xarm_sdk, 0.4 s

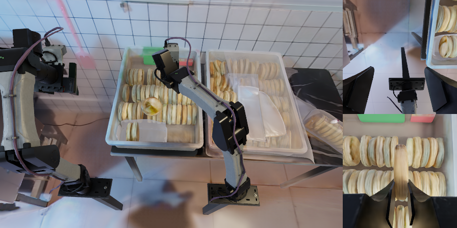R 473 -22 204, 84 1 -55, 2 -100 2, 18. L 273 353 316, 47 -1 -88, -1 -100 0, 87. Camera -159 -44 922, 51 1 -86, 4 -100 2
right.set_servo_cartesian([472.6, -22.3, 203.7, 178.0, -56.8, 3.1])
right.set_gripper_position(173)
left.set_servo_cartesian([272.6, 352.5, 315.5, 179.7, -28.1, -0.1])
left.set_gripper_position(850)

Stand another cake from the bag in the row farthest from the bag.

right.set_servo_cartesian([507.1, -22.4, 200.6, 177.7, -56.7, 3.2])
right.set_gripper_position(152)
left.set_servo_cartesian([272.4, 352.5, 315.6, 179.7, -28.1, -0.1])
